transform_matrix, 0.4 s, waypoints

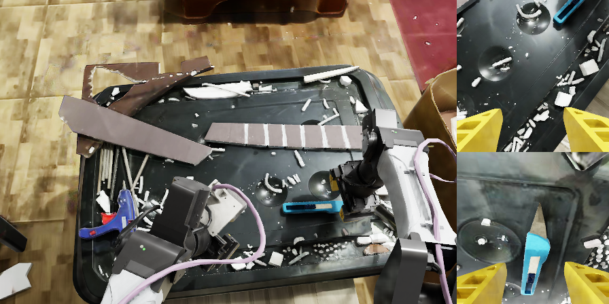R 364 -201 44, -3 20 -98, -98 -20 -1, 51. L 272 57 125, 38 -35 -86, -67 -74 0, 55. Camera 71 17 866, 44 2 -90, 2 -100 -2
right matrix: 0.201 -0.979 -0.032 0.364 -0.960 -0.203 0.195 -0.201 -0.197 -0.009 -0.980 0.044; gripper: 0.051
left matrix: 0.638 -0.669 0.382 0.272 -0.572 -0.744 -0.345 0.057 0.515 0.002 -0.857 0.125; gripper: 0.055

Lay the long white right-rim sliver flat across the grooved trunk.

right matrix: 0.555 -0.830 0.056 0.374 -0.831 -0.548 0.096 -0.227 -0.049 -0.100 -0.994 0.080; gripper: 0.035
left matrix: 0.638 -0.669 0.380 0.272 -0.573 -0.743 -0.345 0.057 0.514 0.002 -0.858 0.125; gripper: 0.056
